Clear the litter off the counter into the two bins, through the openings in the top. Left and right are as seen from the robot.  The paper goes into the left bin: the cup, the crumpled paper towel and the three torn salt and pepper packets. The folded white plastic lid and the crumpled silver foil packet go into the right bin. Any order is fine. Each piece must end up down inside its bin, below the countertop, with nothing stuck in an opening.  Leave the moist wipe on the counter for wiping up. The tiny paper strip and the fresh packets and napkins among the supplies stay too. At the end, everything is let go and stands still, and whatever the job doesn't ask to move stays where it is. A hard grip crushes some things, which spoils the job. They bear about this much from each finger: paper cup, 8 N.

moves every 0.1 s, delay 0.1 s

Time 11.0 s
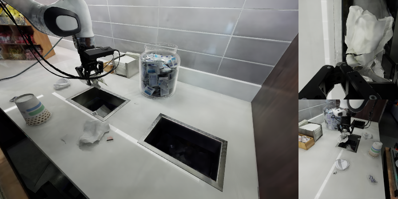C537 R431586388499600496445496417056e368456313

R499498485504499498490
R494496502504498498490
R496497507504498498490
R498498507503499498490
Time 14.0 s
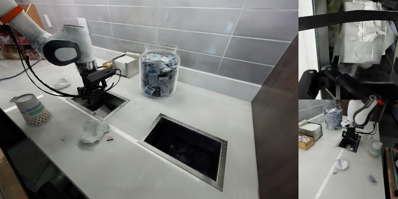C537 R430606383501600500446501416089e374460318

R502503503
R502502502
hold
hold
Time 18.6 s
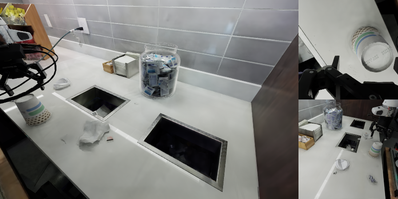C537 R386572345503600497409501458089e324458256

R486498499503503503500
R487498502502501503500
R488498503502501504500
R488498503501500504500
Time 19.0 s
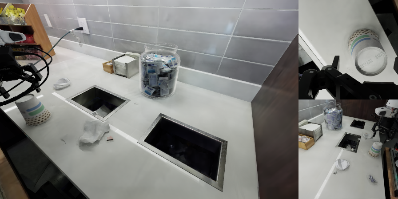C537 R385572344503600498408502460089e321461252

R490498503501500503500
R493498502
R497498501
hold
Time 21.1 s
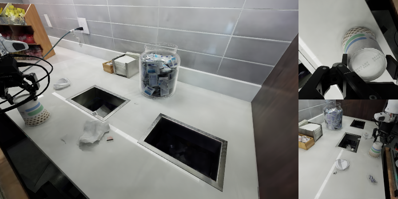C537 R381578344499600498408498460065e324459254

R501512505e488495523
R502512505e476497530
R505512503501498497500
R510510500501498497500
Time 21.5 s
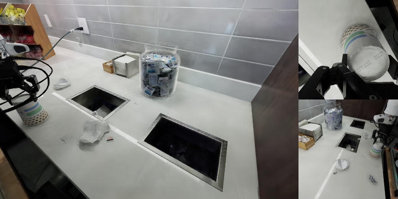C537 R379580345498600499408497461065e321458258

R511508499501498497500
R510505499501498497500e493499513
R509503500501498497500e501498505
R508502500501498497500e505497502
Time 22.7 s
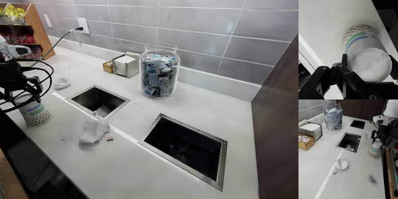C537 R382582345501600499409501459066e313459265

hold
Re508497497
Re508497497
Re509497497
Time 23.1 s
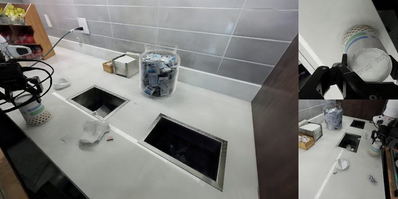C537 R382582345502600499409501459066e313459266

R498501500e509497496
R498501500e509497496
R498501500
R498501500
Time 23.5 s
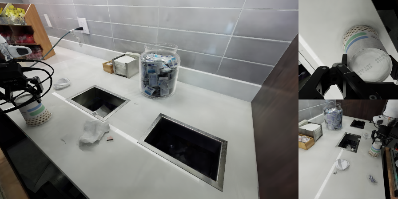C537 R382583345501600499409501460066e313459266

R498501500e509497496
R498496500
R498492500
R498481500
R498470500e476518485
R505458504e475517489
R515449508
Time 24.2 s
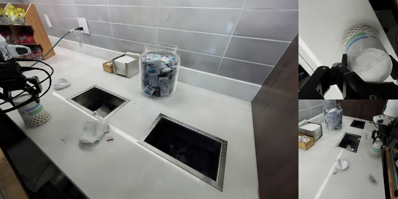C537 R381580345500600498409499460066e311460265

R515457507
R511469504
R505480501
R502486499
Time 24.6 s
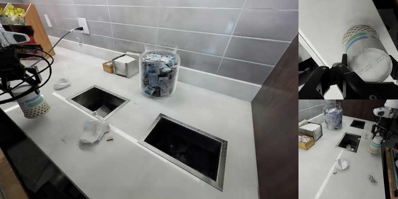C537 R385572347500600499408500460066e308462264

R502488499
R501492500
R501495500
R500499499
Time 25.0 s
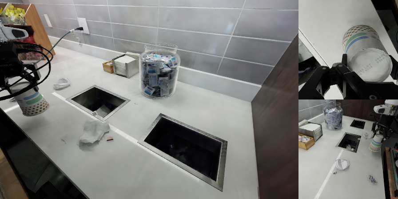C537 R385569347501600499409500459066e307463264

hold
hold
hold
hold
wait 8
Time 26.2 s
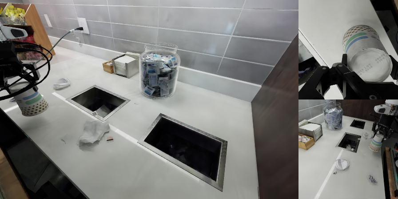C537 R385569346501600499409500459066e307463264

R506496504
R511491506
R525491512
R536493519501501500500
R544496524
R538500522
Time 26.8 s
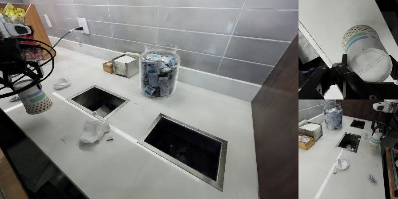C537 R391567347502600499408502460066e309461268

R539504524
R541506526500501502500
R545506528
R538506526
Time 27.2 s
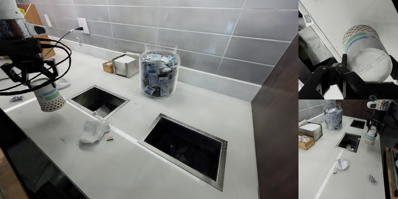C537 R404568352502600499408501461066e320454279

R539507527
R541507528
R545507529501501501500
R537506526
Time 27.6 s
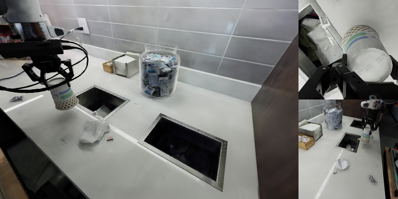C537 R415569357501600499408501461066e332451287

R539507527
R541508528
R545508530
R537507528
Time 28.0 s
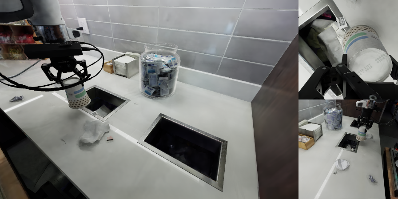C537 R425571360500600499408500461066e343449292

R538508529501502500500
R540509530501503500500
R544509531501503500500
R537508528501503500500
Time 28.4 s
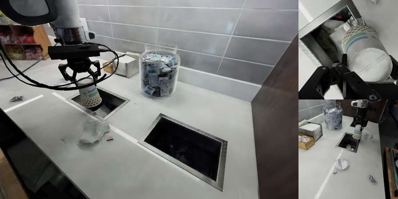C537 R436573365500600499408500461066e355450297

R534518527501503500500
R531527526501503500500
R523525523501503500500
R515530520501503500500
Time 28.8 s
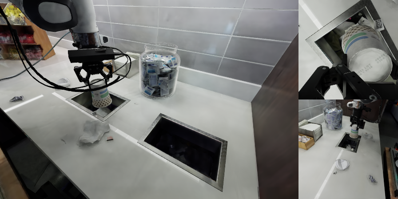C537 R445577369500600498407499462066e367453300

R509531517501503499500
R505527515501503499500
R502519514501502499523
R501510513502502499523
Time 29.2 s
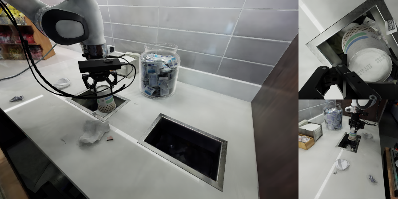C537 R448586370499600498407498463067e375455303

R501491513502502498521
R501475512502502498511
R497472513501502498500
R492473512501503499500
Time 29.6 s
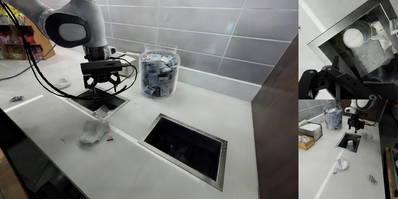C537 R450586371500600499407499464089e376456303

R488481510500503500500
R487487510500503501500
R487492510501503501500
R488494509501503501500
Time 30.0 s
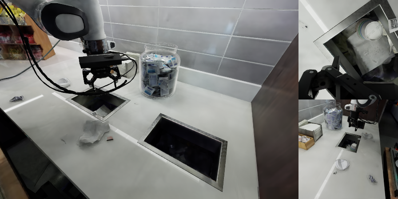C537 R450582371502600499407501464089e373455303

R488494509501503501500
R488494509
R489495508
R492496505
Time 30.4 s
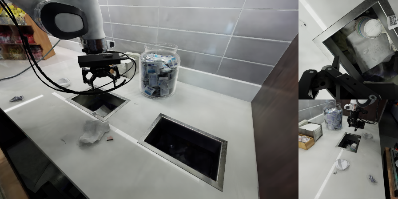C537 R448581373501600499406501466089e373455303

R496498502
R499500499
R500501498
R500502498
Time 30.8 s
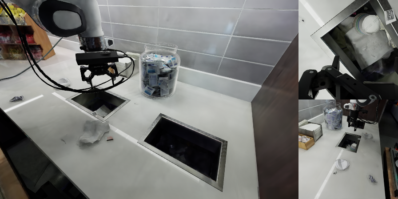C537 R447580374501600499406500466089e372454303

R500501498
R501501498
hold
hold
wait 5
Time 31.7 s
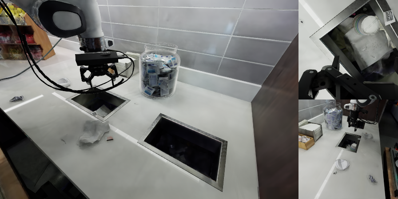C537 R447580374500600499406500467089e371454303

hold
R496501506e500500502
R482504520e499501506
R460508541e497502512
R433513562500501500500e493503519
R409518577500502500500e490505526
R390522582501503500500e488506531
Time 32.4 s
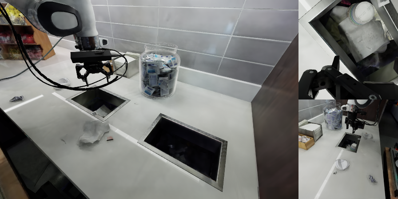C537 R435581384500600499406499467089e370454306

R420519558e492506524
R416520552500503499500e491506525
R412521546500504499500e489507526
R398523545500504499500e485508528
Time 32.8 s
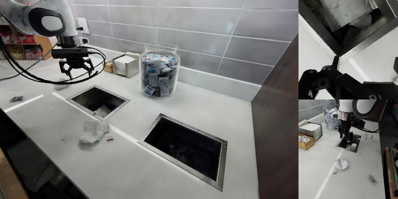C537 R405585403499600499405499468089e365455312

R393524539500503498500e482508528
R408522529500502498500e483507524
R439517518500502498500e488506518
R473512510e495505512
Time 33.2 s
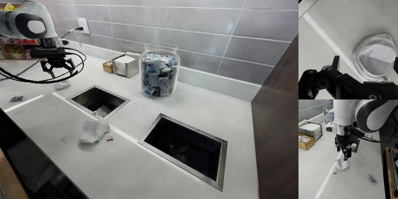C537 R372590414498600499404498471089e359456318

R497509507
R507508505
R507508505
R503507506
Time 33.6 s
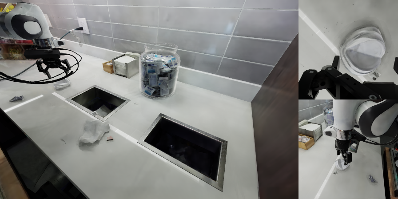C537 R368591415498600499404498473089e358457319

R501507506
R500506506
R499505505
R500502504
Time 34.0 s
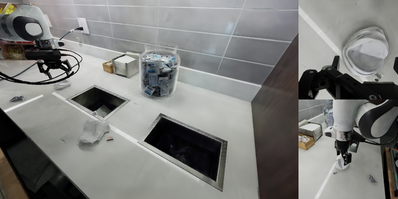C537 R369592415500600499404499472089e358457320

R500500504
R501498503
R501498501
hold
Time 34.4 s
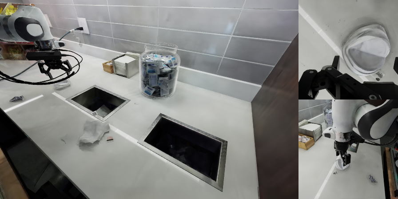C537 R369593417500600499404500472089e359458321

hold
R500500498
R500500498
R500500498
R500500498
R500500498
R500500498
R500500498
R499510499
R498521499
R498526500
R498527502
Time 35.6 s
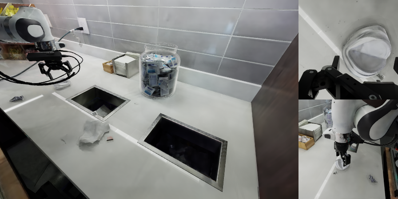C537 R369595416500600498404499472089e359458322

R499522504
R499517505
R499511506
R499508506503500499500
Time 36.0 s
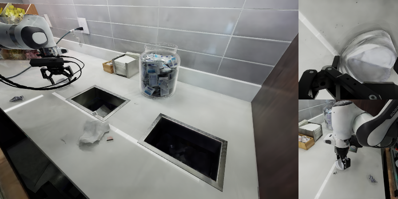C537 R368602415500600497404499472089e361461326

R500505506503500499500
R500504506
R500503506
R500502505
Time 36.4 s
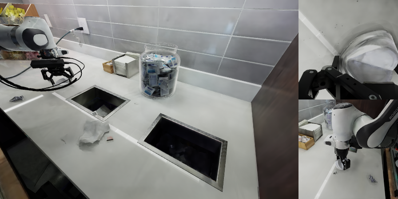C537 R368603415500600497404499472089e361461327

R499501505503501500460
R499501505503501500460
R499501505503500500460
R499505501501500500460
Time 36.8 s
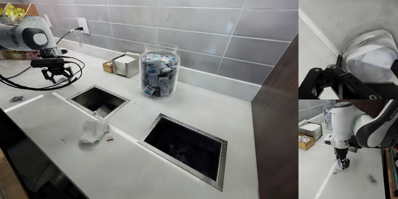C537 R369602417500600499404500472079e361461327

R499504500501500500460
R499504499500500500460
R499504499
R499504499
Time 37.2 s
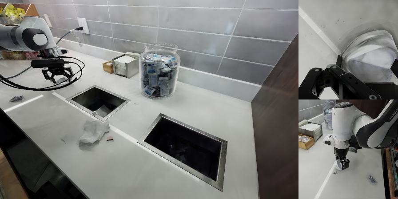C537 R369602417501600499404500472079e361461326

R499504499
R499504499
R499492499
R499480499
R509467481500503500490
R519455464500505500490
R528445447499508501490
R523452451499506501490
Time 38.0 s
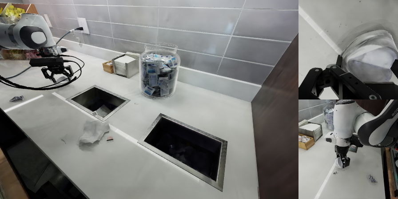C537 R372597413501600500403501476079e359458321

R523450446499505501490
R522450442499505501490
R524447436499506502490
R528444432499507502490
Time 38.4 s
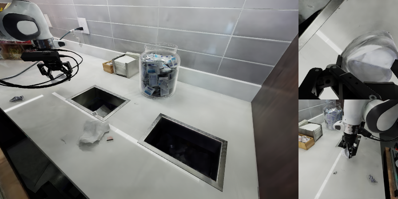C537 R380588402502600500402501482079e355453308

R518455447500505501490
R517455447500505501490
R506468462500502502490
R501477472
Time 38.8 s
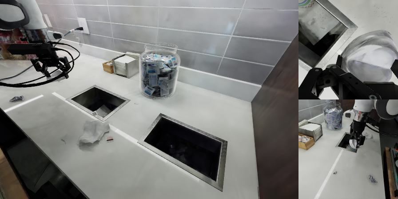C537 R388577388503600500401503490079e349449294

R496484483500499503490
R494489489499499503490
R494491492499499503490
R494491493499499503490
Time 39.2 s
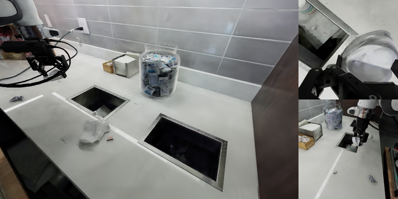C537 R389574384502600500400502491079e346449288

R496491494
R498492496
R499495498
R499498500
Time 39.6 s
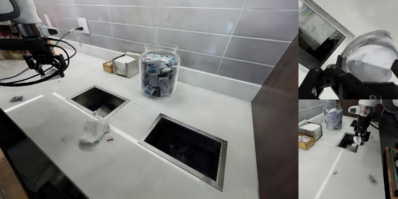C537 R388572382500600499400500490079e344449287

hold
R500502500
R501502500
R501502500
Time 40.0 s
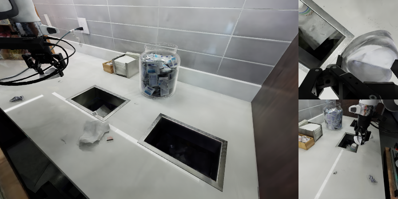C537 R388572382500600499401500490079e344449286

R501502501
R500501501
R500501502
R500501502
R500501502
R505501504500501500490e503500504
R516499509501504501490e508500511
R536497516501509502490e517500522
R561495523502514503490e529502534
R588496527502520504490e542505546
R613501525502525505490e557510554
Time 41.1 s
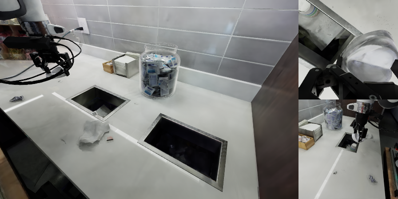C537 R401570385499600502400499500079e349449291

R635508517501528505490e570517558
R602510511499521504490e556516546
R613516500499523504490e563522544
R626520486499525504490e572530538
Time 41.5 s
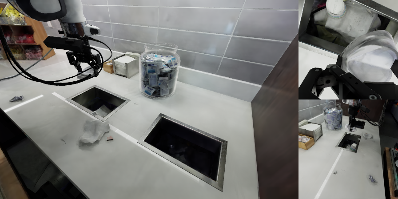C537 R432571385498600504403497523079e362452301

R598515489499520503490e557525528
R616521471499524503490e566533524
R626528453498526502490e573542518
R598522462498520501490e557535513
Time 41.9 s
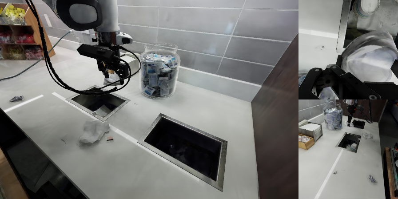C537 R469576374497600505412495547079e381460308

R607529443497522501490e563542508
R608534430497523501490e565548502
R611537414496525500490e567555496
R582529435497519500490e551544496
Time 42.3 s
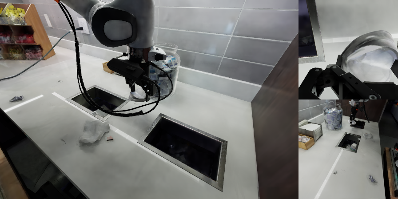C537 R500584351499600504424497565079e397470308

R572530435496518500490e547545493
R559527443496515501490e540543493
R552523447496514500490e534539493
R540518458497511500490e526532495
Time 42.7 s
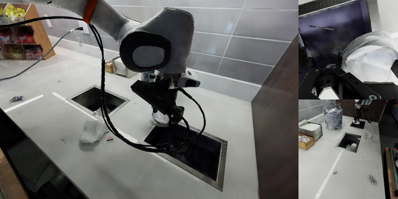C537 R518593329499600502436498577079e409480304

R526511477498507500490e517523499
R514505494498504501490
R507500504
R504499506
